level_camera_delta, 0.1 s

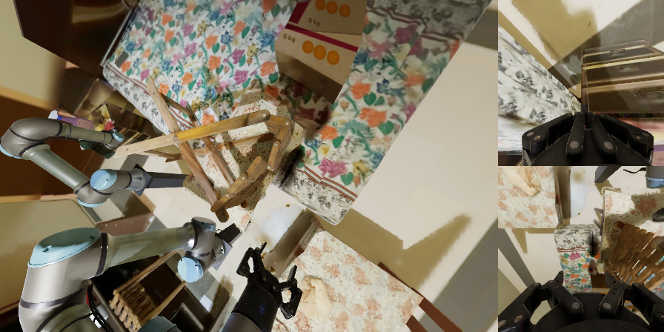R -44 454 -191, 25 88 40, -82 -3 58, 87. L -1486 1002 464, -22 75 62, -94 0 -34, 0. Camera 1458, -27 96 10, 96 27 0

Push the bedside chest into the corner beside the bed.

R500500500500500500501 L500498495501501500500
